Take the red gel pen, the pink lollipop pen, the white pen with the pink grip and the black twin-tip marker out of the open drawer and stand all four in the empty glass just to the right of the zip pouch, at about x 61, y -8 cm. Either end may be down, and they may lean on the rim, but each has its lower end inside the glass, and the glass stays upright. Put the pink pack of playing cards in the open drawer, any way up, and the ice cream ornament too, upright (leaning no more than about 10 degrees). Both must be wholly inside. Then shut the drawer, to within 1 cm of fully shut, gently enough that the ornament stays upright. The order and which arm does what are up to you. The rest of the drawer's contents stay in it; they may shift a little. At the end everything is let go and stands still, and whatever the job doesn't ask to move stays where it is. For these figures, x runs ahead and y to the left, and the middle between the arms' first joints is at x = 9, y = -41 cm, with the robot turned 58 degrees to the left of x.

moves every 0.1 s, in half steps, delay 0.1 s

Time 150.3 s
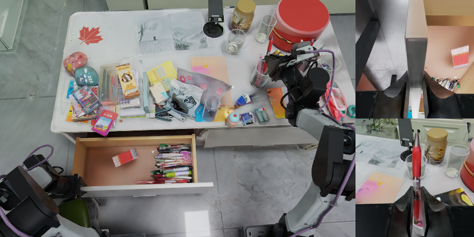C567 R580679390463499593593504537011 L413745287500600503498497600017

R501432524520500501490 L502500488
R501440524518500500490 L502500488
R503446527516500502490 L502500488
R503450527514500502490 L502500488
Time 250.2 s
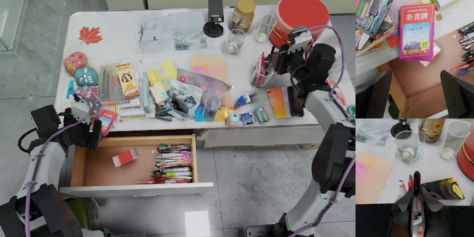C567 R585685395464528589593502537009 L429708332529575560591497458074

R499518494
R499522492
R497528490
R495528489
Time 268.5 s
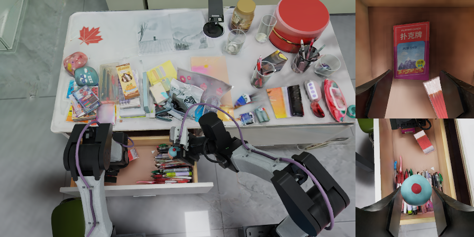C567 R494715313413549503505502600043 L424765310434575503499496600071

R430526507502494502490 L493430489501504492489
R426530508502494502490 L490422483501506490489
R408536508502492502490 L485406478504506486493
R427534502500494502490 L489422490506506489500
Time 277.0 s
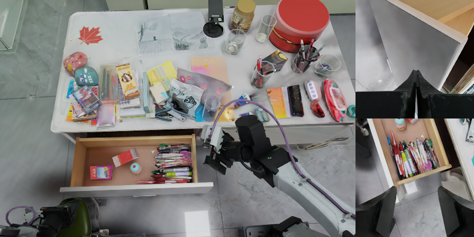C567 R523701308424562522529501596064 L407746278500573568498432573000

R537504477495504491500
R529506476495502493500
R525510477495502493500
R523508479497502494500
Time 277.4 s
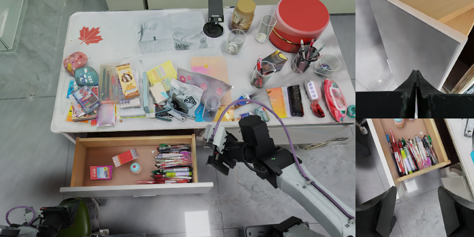C567 R525700308426563523531501595064 L407746278500573568498432573000

R523508479497502494500
R523506479497500496500
R518508482
R512510485
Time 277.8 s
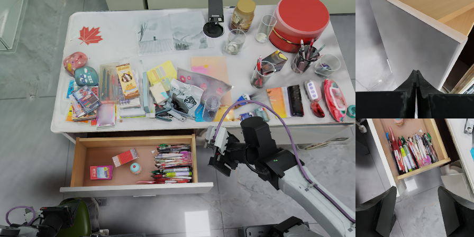C567 R527700307427564524532501595064 L407746278500573568498432573000

R506508489
R501502494
hold
R498496502
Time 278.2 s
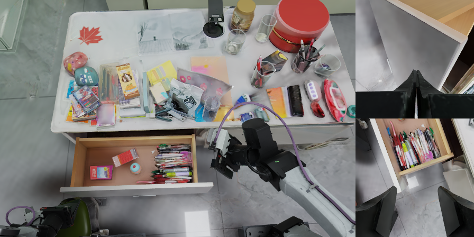C567 R529701305428566522531502595064 L407746278500573568498432573000

R498496502
R498496502
R498496502
R496496501
R496496499
R496498499
R496498501
R498498502
hold
L498500514
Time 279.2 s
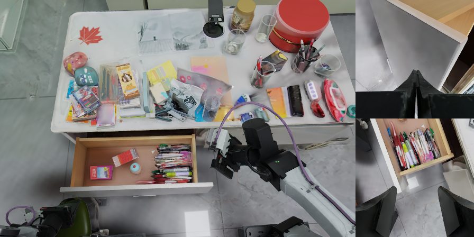C567 R529701305428565522531502595064 L407746278500573568498432573000

L499500526
L497500536
L496500542
L494500546500492498500
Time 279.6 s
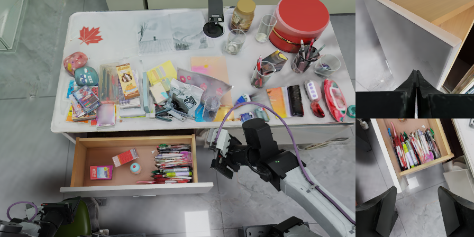C567 R528701305427565522531502595064 L407746281501573568501432573000

L493500550500492498500
L493502566499492496500
L491498584503492496500
L487494601506492497500
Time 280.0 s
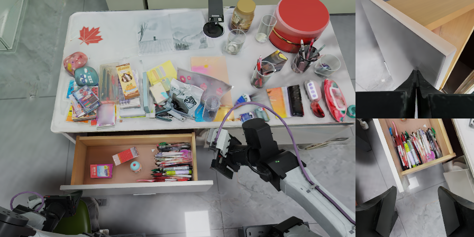C567 R528701305427565522531502595064 L408747287501576565501435576000

L481490611510492497500
L479490614513492496500
L481492616513492496500
L480492618515492496500
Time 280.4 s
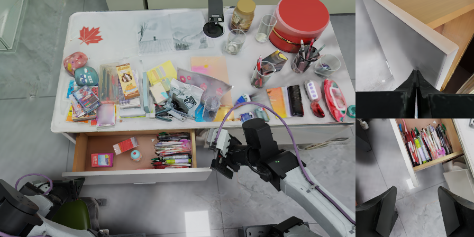C567 R528701305427565522531502595064 L409747298501578563502437578000

L480492618512492498500
L478492620512492498500
L478490620512492500500
L478492620512492500500
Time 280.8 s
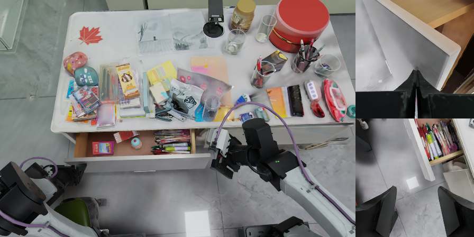C567 R528701305427565522531502595064 L409748313502577563500437577000

L477492614512492500500
L478492592510490499500
L478492576510490499500
L479494566508492501500
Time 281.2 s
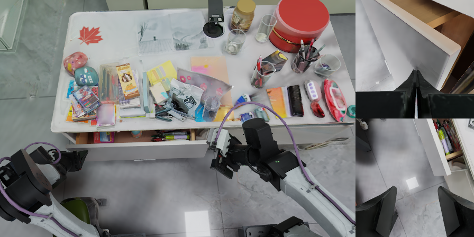C567 R528701305427565522531502595064 L408747326502576565500435576000

L479496564508492501500
L479496568508494501500
L479496568510494503500
L480496562510494503500
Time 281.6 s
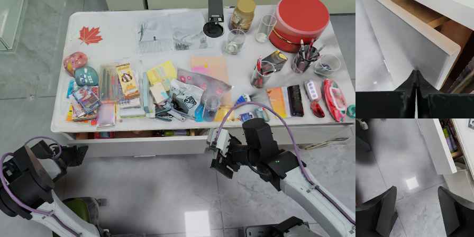C567 R528701305427565522531502595064 L408747330503577564499436577000

L480496558510494503500
L479496556508494503500
L479496556508494503500
L480496556510494503500
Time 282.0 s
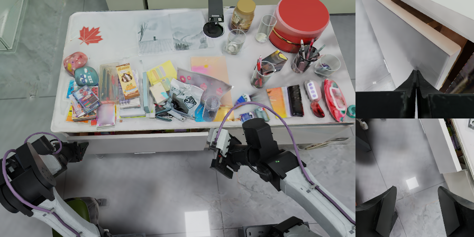C567 R528701305427565522531502595064 L408747333503577564499436577000

L479496554509494505500
L480496548509494505500
L480496542509494505500
L481496540510494503500
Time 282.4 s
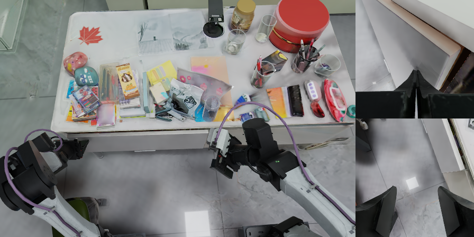C567 R528701305427565522531502595064 L408747336503577564499436577000

L481496538510494503500
L481494536509494505500
L484490528509496505500
L485490522509498505500
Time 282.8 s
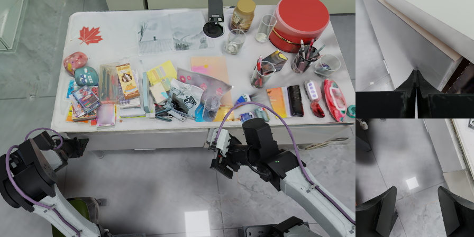C567 R528701305427565522531502595064 L407748338502577564496436577000

L487488522509500505500
L487486522511500508500
L487484522511500508500
L487484522511500508500
L487484522511500508500
L487484522511500508500
L487484522511500508500
L487484522511500508500
L487484522511500508500
L489476494511500508520
L488468466511500508520
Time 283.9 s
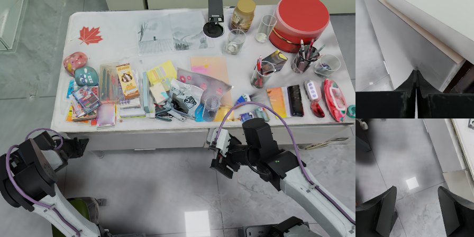C567 R528701305427565522531502595064 L407749338502577563495437577001

L488468468511500508516
L493454461511504506522
L499456445508504501521
L504458438506506501513
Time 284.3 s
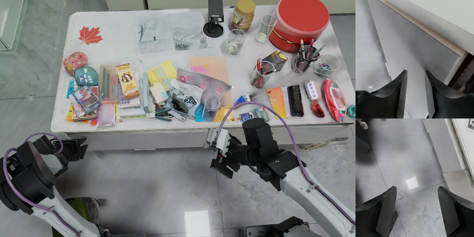C567 R528701305427565522531502595064 L406748334498575566496434575033

L509468447502508500500
L522486440497510496520
L529496435493510493520
L532498430491508493512
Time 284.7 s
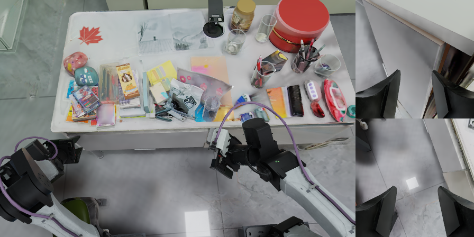C567 R528701305427565522531502595064 L403742332495572570497430571053

L529496435491508493500
L528496439493508493500
L528498441493508493500
L530500437491508491500
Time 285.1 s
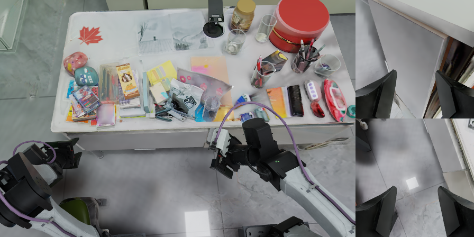C567 R528701305427565522531502595064 L403741328495571570498430571059

L530498439491508493500
L531498446491508493500
L533502450491508491500
L535508452489508489500
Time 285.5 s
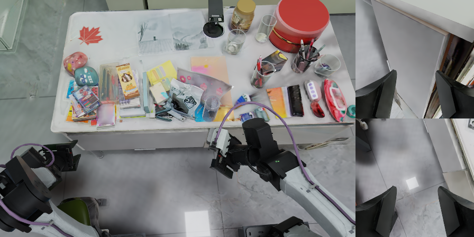C567 R528701305427565522531502595064 L402740326494571570498430571059

L535510452489508489500
L535510452489508489500
L535510452489508489500
L532510460489506489500
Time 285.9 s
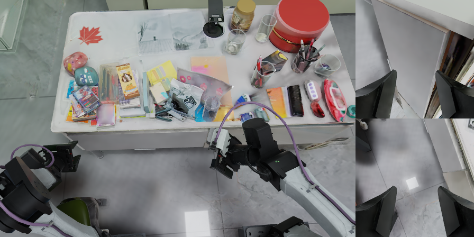C567 R528701305427565522531502595064 L402739325495571571499429571059

L528508471489504490500
L523508481491504491500
L516508486493502493500
L510508489495500495500
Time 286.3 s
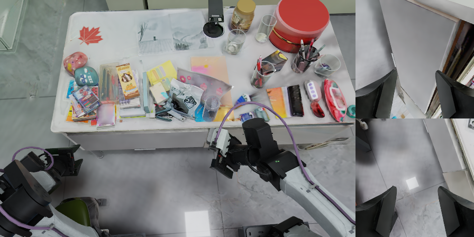C567 R528701305427565522531502595064 L405740321499573569499431573059

L505506495
hold
hold
hold
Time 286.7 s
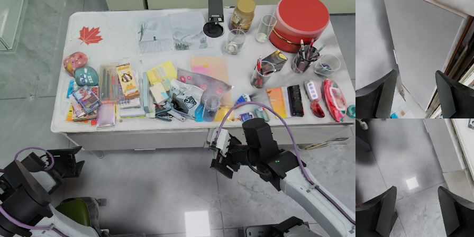C567 R528701305427565522531502595064 L407740320501574567498433574059

hold
hold
hold
hold
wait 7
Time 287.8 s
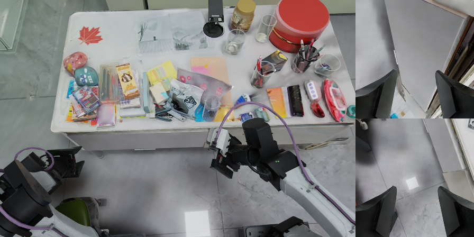C567 R528701305427565522531502595064 L407740320500574567498433574059

done
